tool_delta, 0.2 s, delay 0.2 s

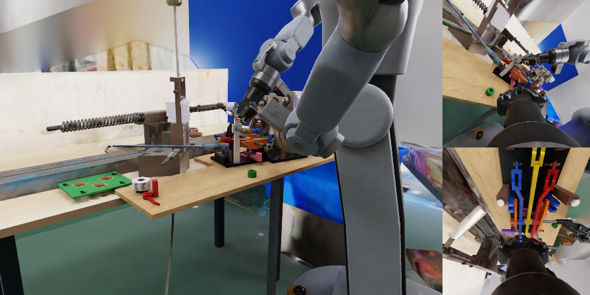R 19 221 1001, -54 79 -30, 48 -1 -88, 9. L 133 228 909, -12 36 93, 62 -70 35, 15. Camera 307, 0 25 97, 100 0 0

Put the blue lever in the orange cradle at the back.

R500500500500500500491 L506500513501500499485
